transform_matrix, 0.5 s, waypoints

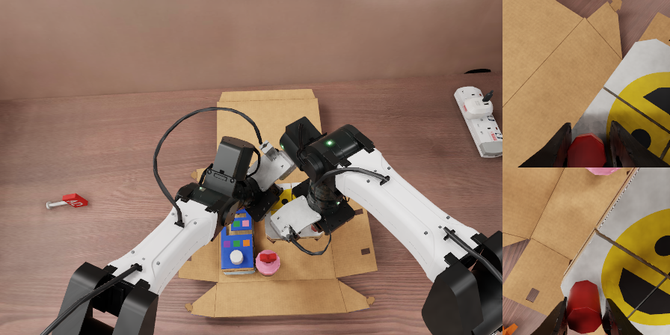R 302 -76 150, -2 -2 -100, 86 51 -3, 21. L 385 3 137, 42 -56 -72, -81 -59 -1, 27. Camera 10 55 898, 49 -1 -87, -4 -100 -1
right matrix: -0.507 0.862 -0.020 0.302 0.862 0.507 -0.018 -0.076 -0.005 -0.026 -1.000 0.150; gripper: 0.021
left matrix: 0.416 -0.808 0.417 0.385 -0.586 -0.589 -0.557 0.003 0.696 -0.012 -0.718 0.137; gripper: 0.027

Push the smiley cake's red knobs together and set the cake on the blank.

right matrix: -0.513 0.858 -0.012 0.298 0.858 0.513 -0.013 -0.081 -0.005 -0.017 -1.000 0.156; gripper: 0.000
left matrix: 0.393 -0.818 0.421 0.373 -0.588 -0.575 -0.568 0.022 0.707 -0.024 -0.707 0.172; gripper: 0.050
